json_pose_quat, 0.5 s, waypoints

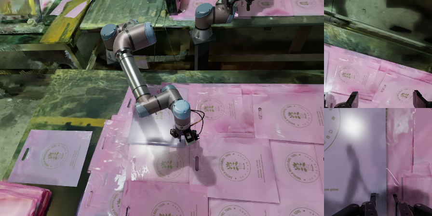R 810 -27 31, 0 -1 -100, 32 95 0, 28. L 362 404 410, 45 1 -90, -2 100 0, 87. Camera 1353 -131 1162, -57 2 -82, 20 97 -11
{"right": {"position": [0.810, -0.027, 0.031], "rotation": [0.001, 0.161, 0.987, -0.003], "gripper": 0.028}, "left": {"position": [0.362, 0.404, 0.410], "rotation": [0.229, -0.008, 0.973, 0.001], "gripper": 0.087}}

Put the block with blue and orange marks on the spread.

{"right": {"position": [0.779, -0.057, 0.113], "rotation": [0.001, 0.153, 0.988, -0.002], "gripper": 0.043}, "left": {"position": [0.243, 0.529, 0.352], "rotation": [0.171, -0.106, 0.979, 0.017]}}
